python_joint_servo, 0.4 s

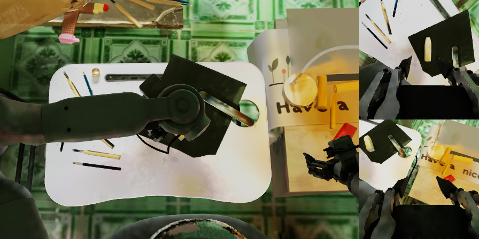R joints 26 -24 -86 135 72 -31 4, 315 -332 141, 54 21 -82, 35 -94 -1, 69. L joints -23 -65 67 -108 -161 -36 -87, 395 40 123, 14 11 -98, 65 -76 1, 59. Camera 119 16 1220, 25 -1 -97, -4 -100 0
right.servo_j([0.450, -0.426, -1.500, 2.348, 1.255, -0.543, 0.067])
right.gripper.move(0.069)
left.servo_j([-0.403, -1.126, 1.172, -1.882, -2.807, -0.623, -1.527])
left.gripper.move(0.059)

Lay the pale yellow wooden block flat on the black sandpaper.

right.gripper.move(0.070)
left.servo_j([-0.435, -1.105, 1.186, -1.935, -2.830, -0.644, -1.527])
left.gripper.move(0.070)
